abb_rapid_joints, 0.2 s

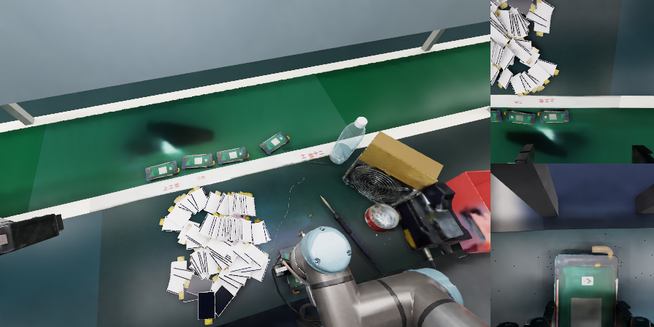R joints 87 -105 154 -138 -90 -2, 252 -129 24, 0 0 -100, 2 100 0, 56. L joints 71 -126 113 -104 -82 -17, 378 297 416, 46 -1 -89, 1 100 -1, 87. Camera 224 23 735, 48 -13 -87, -26 -97 0
T_ROB_R: MoveAbsJ [87.0,-105.5,153.7,-138.1,-90.0,-1.6], vmax, fine, tool0;
T_ROB_R: g_MoveTo 55.6;
T_ROB_L: MoveAbsJ [71.2,-125.8,112.6,-103.6,-82.4,-16.7], vmax, fine, tool0;
T_ROB_L: g_MoveTo 87.4;

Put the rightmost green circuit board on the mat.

T_ROB_R: MoveAbsJ [87.0,-103.6,154.4,-140.5,-90.0,-1.7], vmax, fine, tool0;
T_ROB_R: g_MoveTo 45.6;
